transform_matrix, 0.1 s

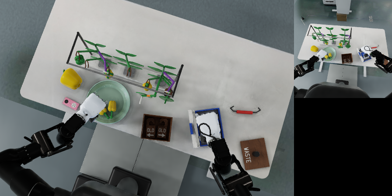R 414 -189 132, -15 30 -94, 89 46 0, 75, tips -27 102 191, -28 193 205, -38 125 157, -59 130 148, -79 136 140. L 342 234 62, -5 -17 -98, 97 -26 0, 49, tips 9 107 197, 10 189 202, 23 127 151, 45 133 146, 66 138 140. Camera 279 -9 1560, 12 5 -99, 35 -94 0
right matrix: -0.437 0.886 -0.155 0.414 0.832 0.464 0.304 -0.189 0.341 0.004 -0.940 0.132; gripper: 0.075; thumb: -0.027 0.102 0.191; index: -0.028 0.193 0.205; middle: -0.038 0.125 0.157; ring: -0.059 0.130 0.148; little: -0.079 0.136 0.140
left matrix: 0.255 0.966 -0.045 0.342 0.951 -0.259 -0.170 0.234 -0.176 0.000 -0.984 0.062; gripper: 0.049; thumb: 0.009 0.107 0.197; index: 0.010 0.189 0.202; middle: 0.023 0.127 0.151; ring: 0.045 0.133 0.146; little: 0.066 0.138 0.140

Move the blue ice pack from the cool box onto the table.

right matrix: -0.436 0.887 -0.153 0.418 0.833 0.462 0.303 -0.197 0.340 0.004 -0.941 0.132; gripper: 0.081
left matrix: 0.256 0.966 -0.045 0.342 0.951 -0.260 -0.170 0.234 -0.176 0.000 -0.984 0.062; gripper: 0.055; thumb: 0.009 0.108 0.197
